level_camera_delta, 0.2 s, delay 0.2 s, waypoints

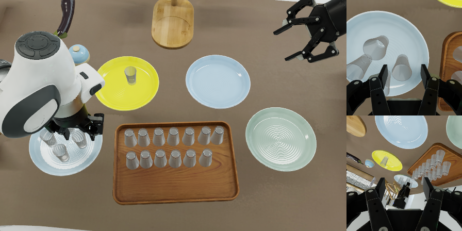R 262 613 525, -71 71 -2, 36 34 -87, 62. L -210 794 380, -1 100 0, 100 1 -3, 60. Camera 850, 2 87 49, 100 -2 0

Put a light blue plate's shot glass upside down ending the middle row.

R500500499500500500499 L498502500500500499440
